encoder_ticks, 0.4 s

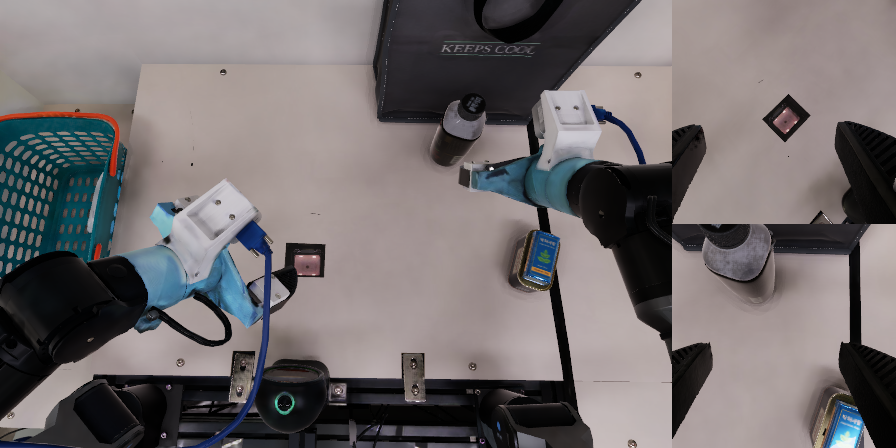R joints 2 77 -62 -1 51 3, 340 -268 314, 48 2 -88, 2 -100 -1, 93. L joints -43 66 -59 -1 55 3, 223 79 347, 38 -39 -84, -72 -70 0, 92. Camera 111 -27 840, 28 1 -96, 1 -100 -1
2072,2924,1343,2040,2631,2083,93,1559,2800,1371,2035,2676,2086,92

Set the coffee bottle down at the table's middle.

2125,2971,1328,2038,2509,2057,94,1559,2800,1371,2035,2676,2086,93
